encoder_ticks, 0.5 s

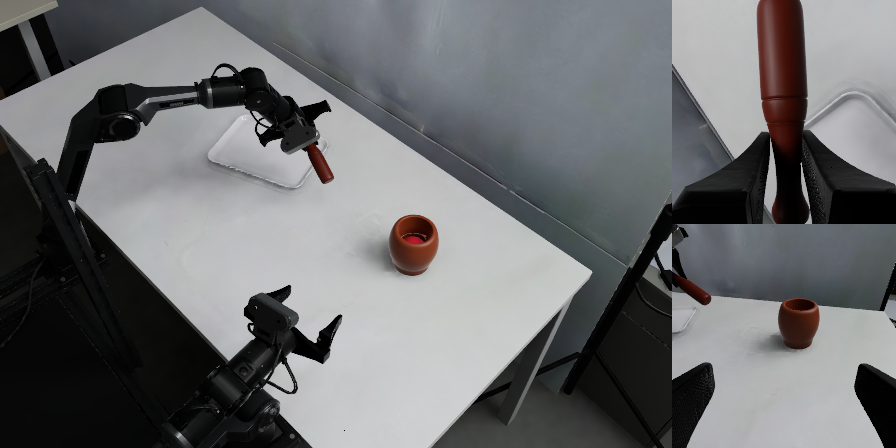R joints 10 0 -1 21 19 -22, 178 -261 181, 97 17 -20, 17 -99 0, 100. L joints -24 120 -110 10 54 86, 487 63 154, 40 -13 -91, -78 48 -41, 22. Camera -238 -727 1132, 46 45 -76, 70 -72 0
2164,2048,2037,2285,2261,1800,100,1771,3414,795,2159,2665,3027,22

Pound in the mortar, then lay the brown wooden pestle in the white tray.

2164,2048,2037,2285,2261,1800,100,1987,3406,925,1912,2682,2968,0
